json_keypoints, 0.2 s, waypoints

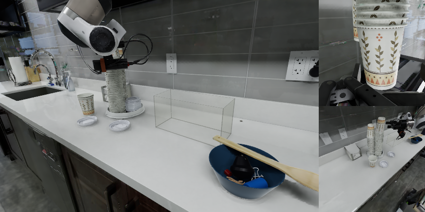R 657 122 375, 64 77 -3, -77 64 1, 88. Camera 130 -571 358, 75 57 -34, 59 -80 -5
{"arm": {"points": [580.3, 29.7, 378.3, 698.2, 87.7, 374.5, 615.4, 156.4, 375.6]}}

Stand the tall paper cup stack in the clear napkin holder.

{"arm": {"points": [619.4, 64.2, 377.6, 738.1, 120.2, 369.3, 656.4, 190.1, 370.1]}}
